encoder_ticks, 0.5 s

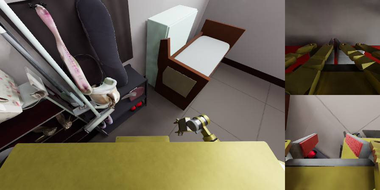R joints -111 93 -117 112 -6 -84 -65, 298 -298 -287, 13 16 -98, -99 3 -13, 70. L joints -77 -78 115 -27 -129 -8 65, 83 557 -588, 16 14 -98, 60 -80 -1, 0. Torso joints 11. Base. Camera 63 -2 597, 56 0 -83, -1 -100 0
787,3105,713,3325,1976,1096,1307,70,1171,1157,3359,1746,577,1953,2790,0,11,0,0,2048

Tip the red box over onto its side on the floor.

787,3105,713,3325,1976,1096,1307,72,1140,1131,3305,1811,657,1989,2760,0,11,0,0,2048
